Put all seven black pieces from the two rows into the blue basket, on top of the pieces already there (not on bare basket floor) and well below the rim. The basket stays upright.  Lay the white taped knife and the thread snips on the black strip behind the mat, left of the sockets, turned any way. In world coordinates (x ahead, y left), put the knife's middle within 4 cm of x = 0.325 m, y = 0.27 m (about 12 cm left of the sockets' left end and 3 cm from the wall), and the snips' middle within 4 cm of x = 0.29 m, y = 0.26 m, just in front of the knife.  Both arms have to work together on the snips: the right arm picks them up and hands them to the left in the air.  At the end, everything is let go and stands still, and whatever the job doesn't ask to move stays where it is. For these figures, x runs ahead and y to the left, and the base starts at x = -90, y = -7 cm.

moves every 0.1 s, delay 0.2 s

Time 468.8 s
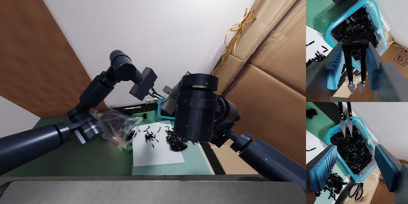C553 R523596328503580559561451563044e567582293 L498622355544587522549456576022e423592298 E500552

L401598502488462505490e467552464
L416579492491470506490e473539468
L447546491495483505490e483522479
L480517495498494502490e494508491
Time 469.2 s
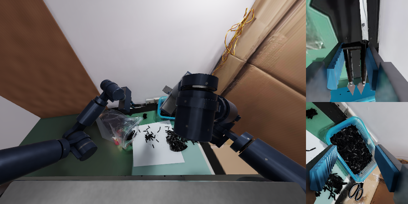C553 R523596328503580559561451563044e567582293 L454667361521594526492475597022e409615286 E500552

L497503499
hold
hold
hold
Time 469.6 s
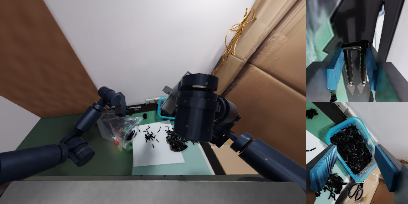C553 R523596328503580559561451563044e567582293 L448672360518595526488476596022e406619282 E500552

L500505500
L500510500
L500510500
L500508500
L500504500
hold
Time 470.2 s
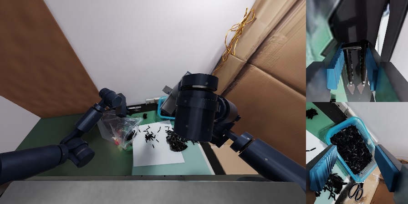C553 R523596328503580559561451563044e567582293 L449675361519595526487476596022e405620281 E500552

L500500500500500500514
L500500500500500500510
L500500500500500500506
hold
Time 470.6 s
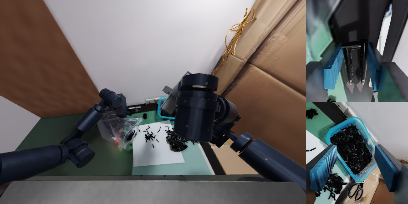C553 R523596328503580559561451563044e567582293 L449675361519595526487476596029e405620281 E500552

hold
hold
hold
L500483498
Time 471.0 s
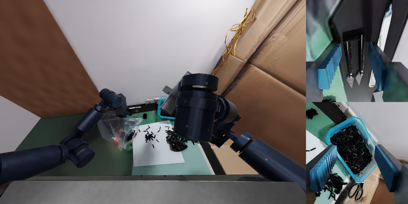C553 R523596328503580559561451563044e567582293 L449675361519595526487476596032e406620282 E500552

L499466496
L503461494501500500505
L508463490500500500505
L511466487500500500508
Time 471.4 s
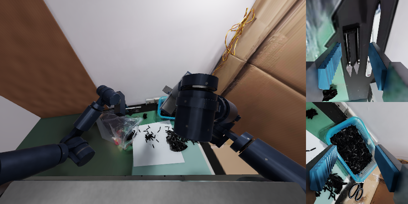C553 R523596328503580559561451563044e567582293 L448666360519595526487476596034e406619283 E500552

L513466486500500500507
L508481492
L502495499
hold
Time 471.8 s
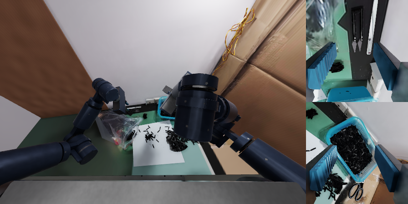C553 R523596328503580559561451563044e567582293 L453652354519595526487476596043e410616285 E500552

hold
hold
hold
hold
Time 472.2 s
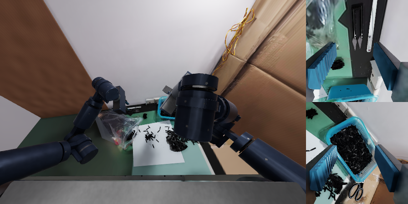C553 R523596328503580559561451563044e567582293 L453651354519595526487476596043e411616285 E500552

hold
hold
hold
hold
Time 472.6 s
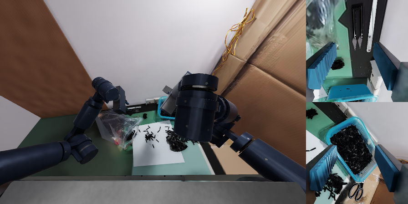C553 R523596328503580559561451563044e567582293 L453651354519595526487476596043e411616285 E500552

hold
hold
hold
hold
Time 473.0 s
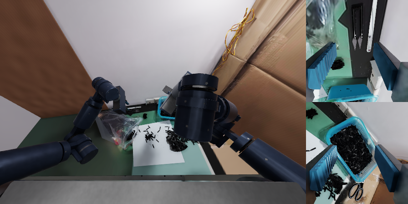C553 R523596328503580559561451563044e567582293 L453651354519595526487476596043e411616285 E500552

done
